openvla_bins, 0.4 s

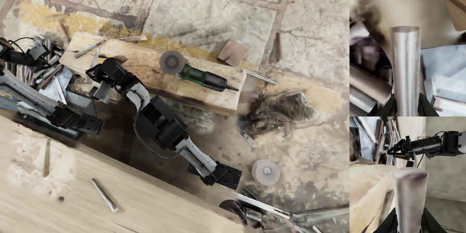R -343 -174 836, -90 -19 38, -35 -19 -92, 21. L -648 -265 1044, 34 -4 94, 65 73 -20, 20. Camera 872, -10 -12 -99

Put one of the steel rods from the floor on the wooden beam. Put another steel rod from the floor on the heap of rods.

128 128 127 128 128 128 0 130 130 150 128 128 127 0
